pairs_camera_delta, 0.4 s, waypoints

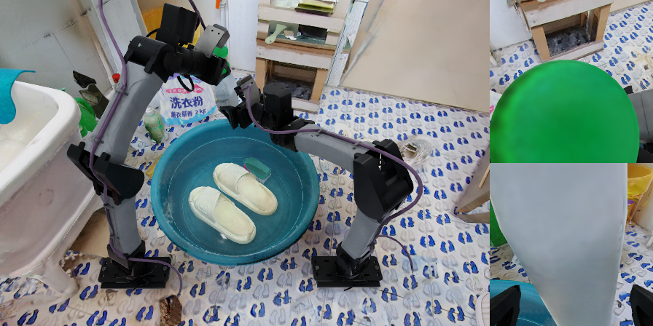R -37 -184 816, -72 -42 56, 68 -59 44, 78. L -67 -257 719, 50 -19 85, 78 51 -35, 43. Camera 855, 1 -57 -82

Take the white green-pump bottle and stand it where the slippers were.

R: position x=-7 y=-3 z=-2 rotation rx=+0.8 ry=-0.5 rz=+0.9 grip=+1 | L: position x=+0 y=+0 z=+0 rotation rx=-0.1 ry=+0.0 rz=+0.1 grip=-43
